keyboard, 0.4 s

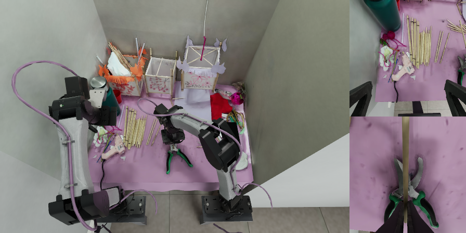R 3 870 395, 1 100 -2, 98 0 20, 4. L -268 625 387, -1 89 45, 100 1 -1, 90. Camera 932, 1 85 53, 100 -1 0

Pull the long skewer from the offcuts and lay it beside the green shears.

R> a78 f16 s24 k1 e19 x4
